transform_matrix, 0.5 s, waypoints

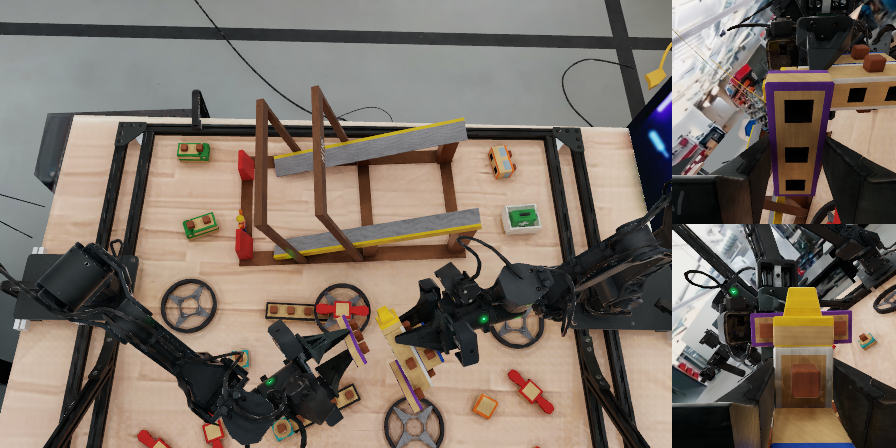R -107 -75 194, -28 96 0, 67 19 -71, 31. L -124 6 193, 61 -79 -2, -58 -42 -70, 31. Camera -289 24 1029, 40 0 -92, 2 -100 1
right matrix: 0.684 0.673 -0.282 -0.107 0.204 0.194 0.959 -0.075 0.700 -0.714 -0.004 0.194; gripper: 0.031
left matrix: -0.547 -0.577 0.607 -0.124 -0.439 -0.420 -0.794 0.006 0.713 -0.701 -0.024 0.193; gripper: 0.031

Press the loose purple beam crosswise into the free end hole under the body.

right matrix: 0.684 0.673 -0.282 -0.107 0.205 0.194 0.959 -0.075 0.701 -0.714 -0.005 0.194; gripper: 0.013
left matrix: -0.546 -0.586 0.600 -0.134 -0.422 -0.426 -0.800 -0.012 0.724 -0.689 -0.014 0.172; gripper: 0.012
